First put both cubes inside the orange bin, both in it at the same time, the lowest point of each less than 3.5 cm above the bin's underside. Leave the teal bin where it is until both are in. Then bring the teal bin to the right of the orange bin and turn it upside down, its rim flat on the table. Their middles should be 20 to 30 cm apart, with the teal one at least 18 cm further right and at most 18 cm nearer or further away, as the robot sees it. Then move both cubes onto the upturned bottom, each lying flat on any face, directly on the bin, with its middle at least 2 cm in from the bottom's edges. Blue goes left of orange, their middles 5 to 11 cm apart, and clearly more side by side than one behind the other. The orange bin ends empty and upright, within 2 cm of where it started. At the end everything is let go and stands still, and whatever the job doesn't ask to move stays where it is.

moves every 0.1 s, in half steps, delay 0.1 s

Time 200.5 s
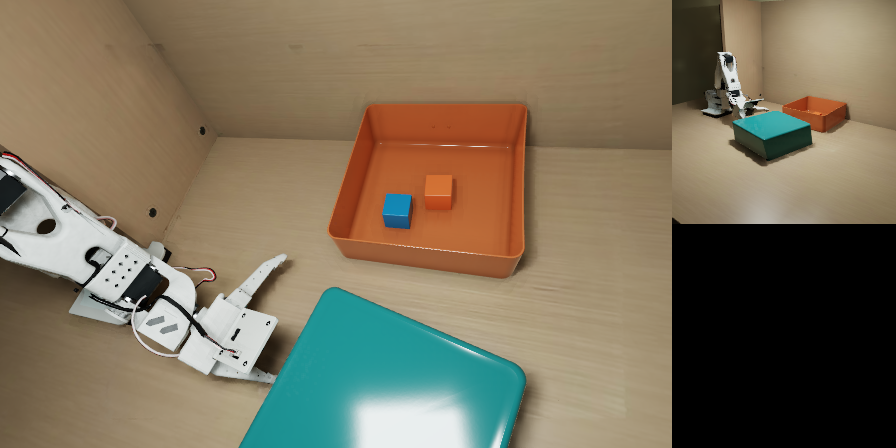C556 R467595270573556460456494410108

R466520520507498514492
R476520512505500513500
R481520509506500511500
R482522508505500513500
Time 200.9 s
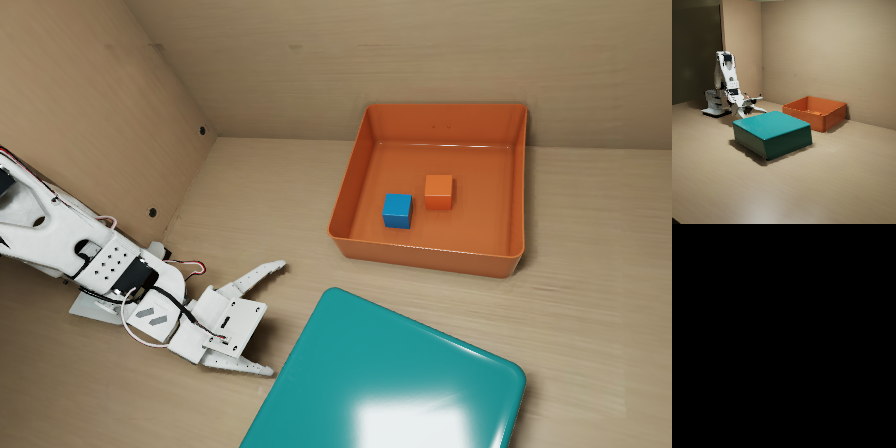C556 R464595272572557461458492410099

R482522508505500513500
R484522508506500511500
R486518507504500510500
R490510504502500505500
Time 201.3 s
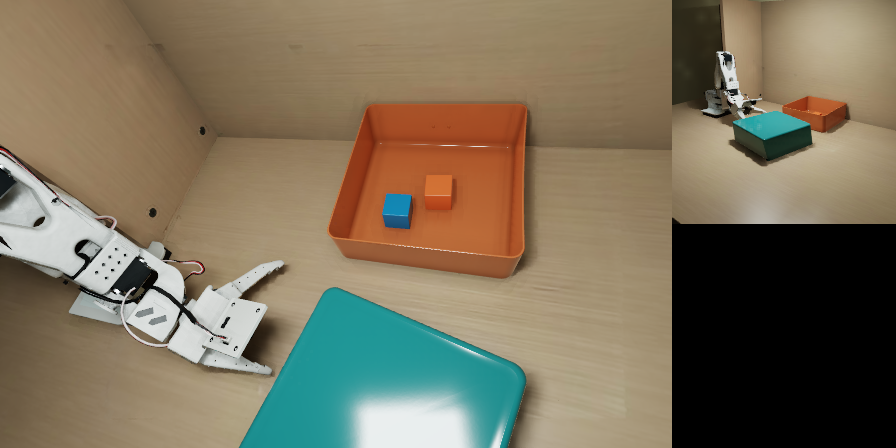C556 R463596272571559462458492410099

R495506502
R497504501
hold
hold
